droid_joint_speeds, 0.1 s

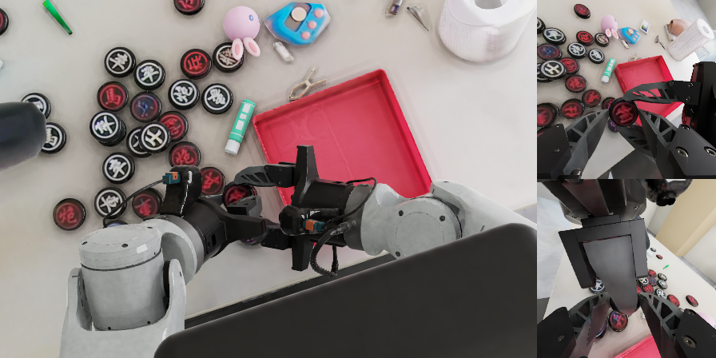R joints -112 -71 61 -78 -28 -23 15, 219 13 105, 44 76 -47, 89 -33 30, 43. L joints 119 -84 -76 -98 -2 42 -20, 219 22 107, 29 -50 -82, -35 -85 39, 42. Camera 86 22 1075, 15 -5 -99, -30 -95 0

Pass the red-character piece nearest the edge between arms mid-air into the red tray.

[-0.02, 0.01, 0.00, -0.02, 0.01, 0.01, 0.00, 0.60, 0.00, -0.01, 0.00, -0.01, 0.00, 0.01, 0.01, 0.29]
